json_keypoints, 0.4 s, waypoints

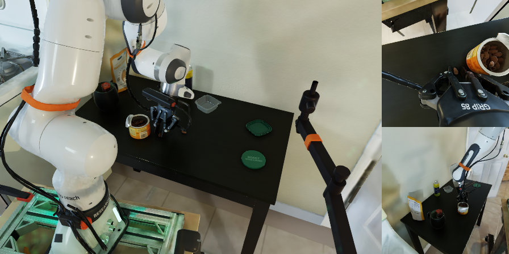R 427 -63 17, -40 18 -90, 43 90 0, 34. Camera -369 -355 792, 73 15 -66, 21 -98 1
{"arm": {"points": [475.5, -84.7, 124.3, 415.7, -87.2, 16.8, 438.9, -37.9, 16.6]}}

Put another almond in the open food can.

{"arm": {"points": [475.2, -84.2, 124.6, 416.6, -85.6, 16.8, 438.1, -39.4, 16.5]}}
